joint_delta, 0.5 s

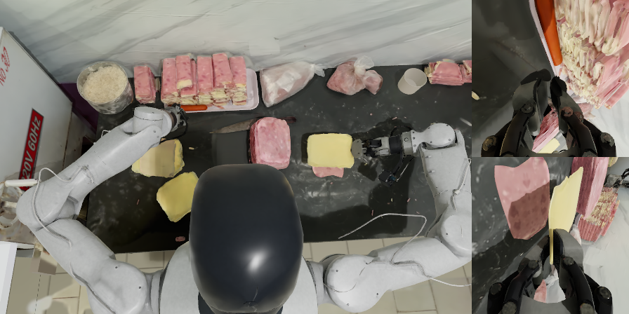R joints 13 -11 -21 -64 -117 17 -88, 389 -410 88, 10 84 -53, 5 53 85, 3. L joints 0 -42 -4 -98 -118 39 39, 556 156 94, 56 -25 -79, 76 -21 61, 0. Camera 35 0 1082, 34 -2 -94, -6 -100 0

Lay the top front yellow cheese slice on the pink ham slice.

R551445326577577593507497
